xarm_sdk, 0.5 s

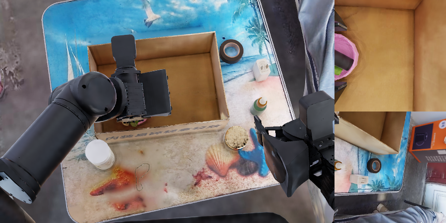R 362 -235 158, 81 10 -58, 15 -99 4, 105. L 461 53 18, 19 -1 -98, -7 -100 0, 77. Camera 164 36 985, 27 -6 -96, -20 -98 0
right.set_servo_cartesian([362.0, -234.8, 158.1, 176.0, -54.2, 11.7])
right.set_gripper_position(850)
left.set_servo_cartesian([460.5, 52.8, 18.2, -180.0, -10.9, -4.2])
left.set_gripper_position(627)

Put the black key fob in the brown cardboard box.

left.set_servo_cartesian([462.2, 58.8, 107.0, -180.2, -11.4, -9.5])
left.set_gripper_position(662)
